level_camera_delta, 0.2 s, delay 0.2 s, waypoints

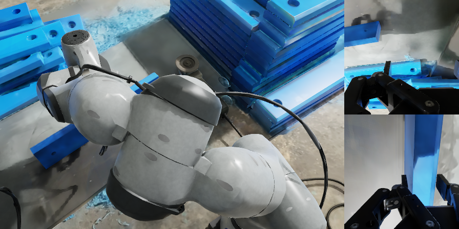R -248 837 585, -4 100 5, -65 -6 76, 46. L -460 572 223, -23 89 40, -87 -1 -49, 88. Camera 937, 0 83 56, 100 0 0

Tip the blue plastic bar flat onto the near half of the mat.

R510500485502499511501
